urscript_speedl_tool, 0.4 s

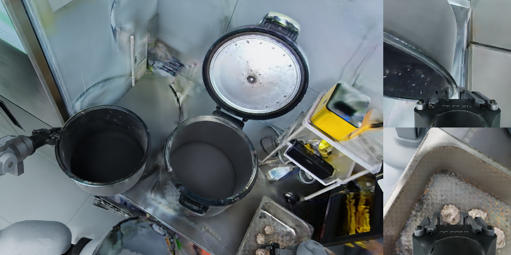R 538 1171 85, -20 97 11, 8 -9 99, 39. L -344 974 512, 32 61 72, -94 12 32, 18. Camera 1196, 16 85 51, 98 -19 0

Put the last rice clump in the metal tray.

speedl(in_tool([0.001, 0.001, 0.000, -0.02, 0.00, -0.01]), a=5) # right
rq_move(123) # right
speedl(in_tool([-0.005, -0.002, -0.001, 0.00, -0.03, 0.01]), a=5) # left
rq_move(255) # left
